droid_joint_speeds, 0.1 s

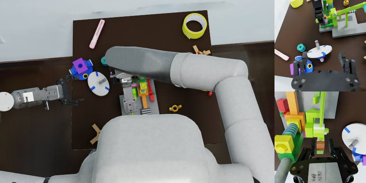R joints 68 -2 -110 -59 -30 -26 57, 400 53 96, 8 -1 -100, -15 99 -2, 29. L joints -26 63 68 -75 -27 -36 -36, 360 222 153, 29 -83 -48, -94 -16 -29, 68. Camera 10 23 1291, 28 -1 -96, -3 -100 0

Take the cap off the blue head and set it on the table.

[0.20, 0.17, 0.25, -0.37, 0.14, -0.01, 0.37, 0.58, -0.20, -0.16, 0.01, 0.12, -0.05, 0.60, -0.13, 0.00]
